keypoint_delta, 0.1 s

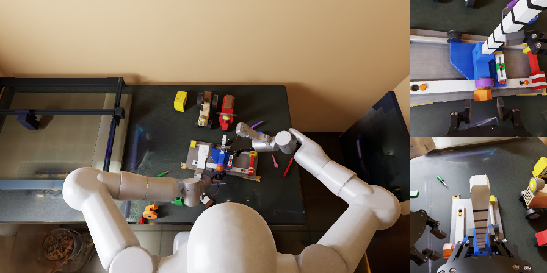R 84 1054 442, -85 51 15, 18 0 98, 22. L 49 1127 354, 38 76 53, 92 -34 -18, 41. Camera 1191, 0 91 42, 100 0 0

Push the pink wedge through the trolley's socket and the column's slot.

R498499499501499504499499496 L500500500504498499496501501
